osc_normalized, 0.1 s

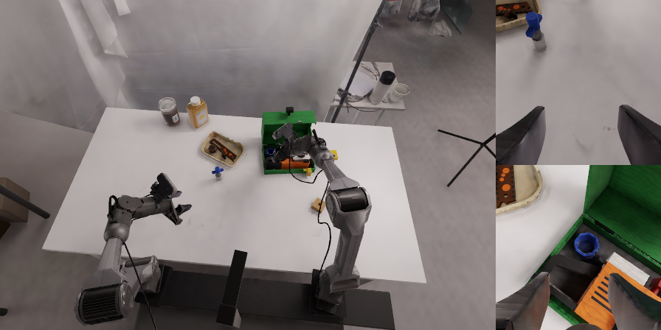R 478 -132 131, 43 38 -82, 66 -75 0, 47. L 221 210 171, 46 -53 -71, -75 -66 0, 55. Camera -150 -30 1059, 51 2 -86, 6 -100 1

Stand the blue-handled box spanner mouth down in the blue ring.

[-0.010, 0.052, -0.003, -0.001, 0.004, 0.012, 0.09, 0.000, 0.000, 0.000, 0.000, 0.000, 0.000, -0.10]
